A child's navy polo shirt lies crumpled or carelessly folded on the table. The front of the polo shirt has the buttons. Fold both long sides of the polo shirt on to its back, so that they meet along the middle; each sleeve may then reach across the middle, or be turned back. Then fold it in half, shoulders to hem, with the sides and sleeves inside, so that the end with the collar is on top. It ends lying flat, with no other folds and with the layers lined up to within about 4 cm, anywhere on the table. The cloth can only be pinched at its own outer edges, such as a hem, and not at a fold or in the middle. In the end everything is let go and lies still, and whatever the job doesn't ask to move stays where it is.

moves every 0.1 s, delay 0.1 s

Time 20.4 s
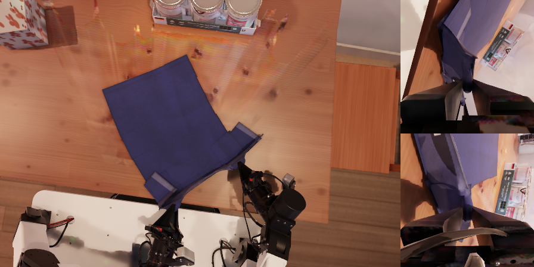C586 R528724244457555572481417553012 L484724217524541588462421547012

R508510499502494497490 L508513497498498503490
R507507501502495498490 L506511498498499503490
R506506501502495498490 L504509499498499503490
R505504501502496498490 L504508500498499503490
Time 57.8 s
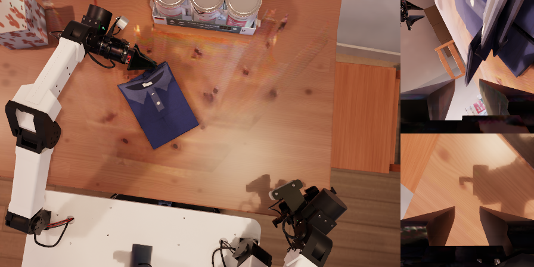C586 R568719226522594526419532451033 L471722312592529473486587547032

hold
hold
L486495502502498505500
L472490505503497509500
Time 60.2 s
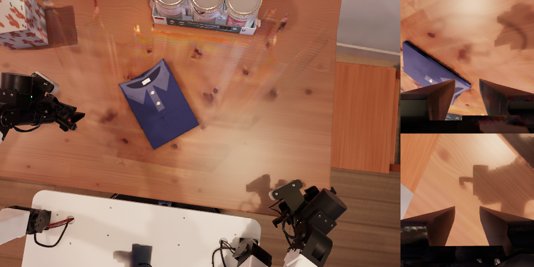C586 R568719226522594526419532451033 L417720278546588514421533551032

L470502480505493514500
L472501481504494513500
L471502480504493513500
L471502479504493513500
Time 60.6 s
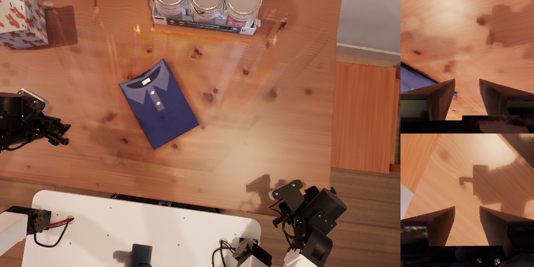C586 R568719226522594526419532451033 L407721271530593522414516548032

L472502480504494512500
L482501488502495507500
L485501490502496506500
L486501490503497506500
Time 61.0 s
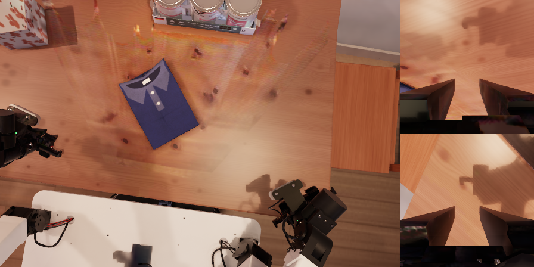C586 R568719226522594526419532451033 L399721264518594528410504543032

L485501490503497507500
L487501492502497506500
L489501494501497505500
L491501494501497504500
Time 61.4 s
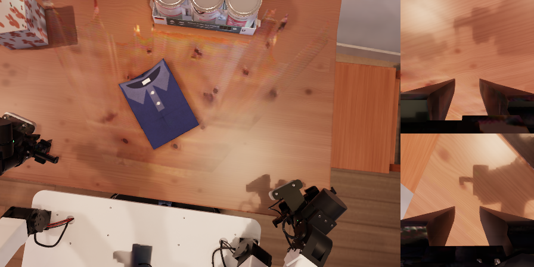C586 R568719226522594526419532451033 L394721261510594531409497541032

L491501495501498504500
L491500495501498504500
L491500495502498504500
L493500496502498503500
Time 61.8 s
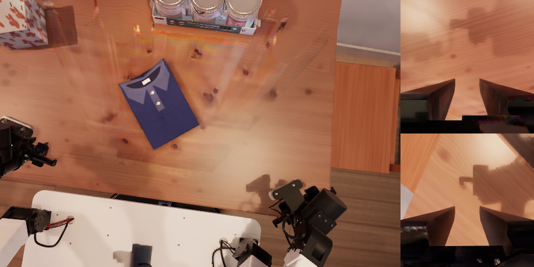C586 R568719226522594526419532451033 L392721259506594532408493539032

L496501498
L498501499
L498500500
hold
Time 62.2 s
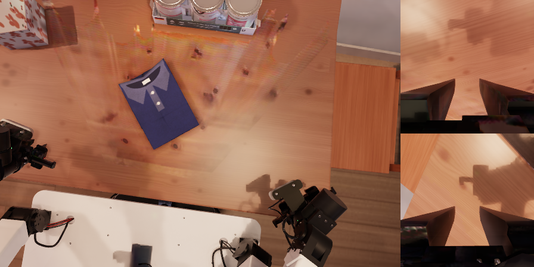C586 R568719226522594526419532451033 L391721258504594533408491539032

hold
hold
hold
hold
hold
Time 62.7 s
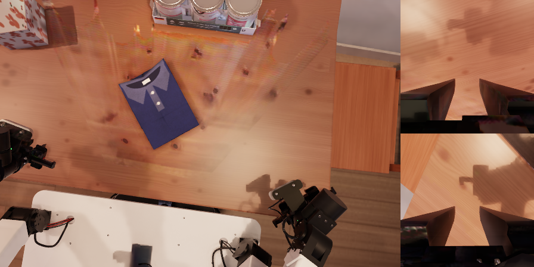C586 R568719226522594526419532451033 L390721258504594533408490538032

hold
hold
hold
hold
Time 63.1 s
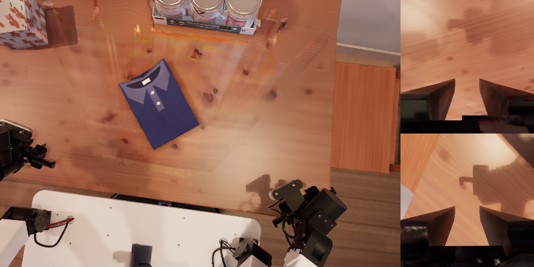C586 R568719226522594526419532451033 L390721258504594534408490538032

hold
hold
hold
hold
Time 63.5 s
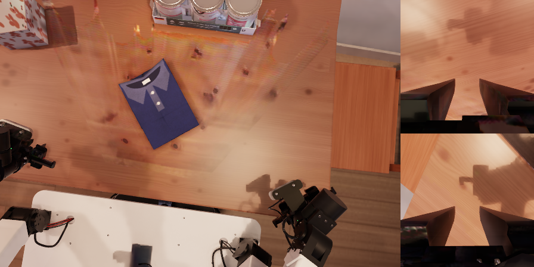C586 R568719226522594526419532451033 L390721258504594534408490538032

hold
hold
hold
hold
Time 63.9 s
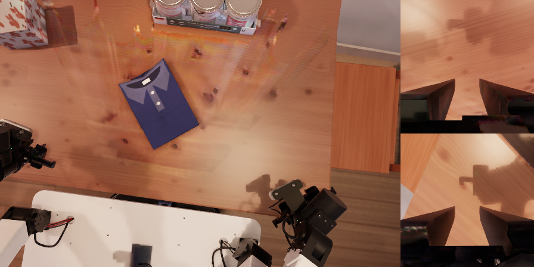C586 R568719226522594526419532451033 L390721258504594534408490538032

done
